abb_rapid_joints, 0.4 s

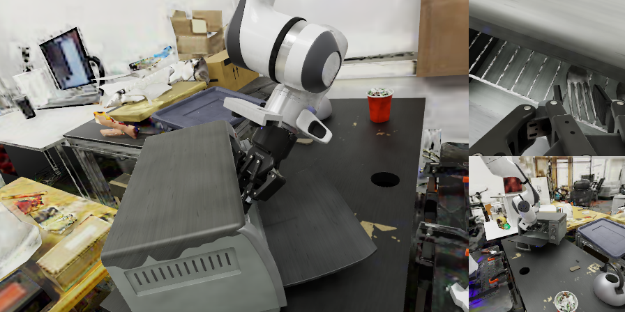R joints -1 19 15 -137 108 153 30, 516 189 117, 38 61 -70, 85 -53 -1, 35. Camera 233 550 468, 52 -71 -48, -85 -49 -20
MoveAbsJ [-1.4,19.0,14.8,-136.7,107.8,152.8,29.6], vmax, fine, tool0;
g_MoveTo 35.2;

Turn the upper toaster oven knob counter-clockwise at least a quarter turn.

MoveAbsJ [-3.1,14.8,14.1,-140.6,105.5,150.9,30.9], vmax, fine, tool0;
g_MoveTo 34.3;
